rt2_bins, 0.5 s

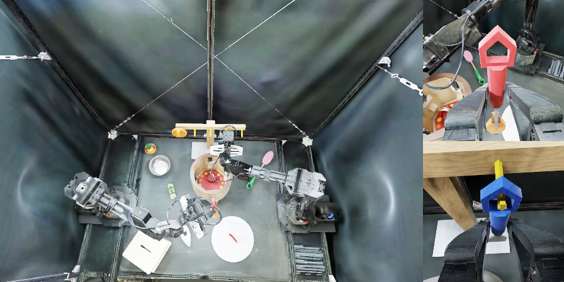R 304 -82 226, 83 2 -56, 1 -100 -1, 17. L -46 -31 389, 47 -80 -37, -87 -50 -1, 16. Camera -204 -17 1252, 44 0 -90, 3 -100 1

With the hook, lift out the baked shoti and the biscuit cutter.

0 141 125 119 125 126 128 255 128 128 128 128 128 128 255
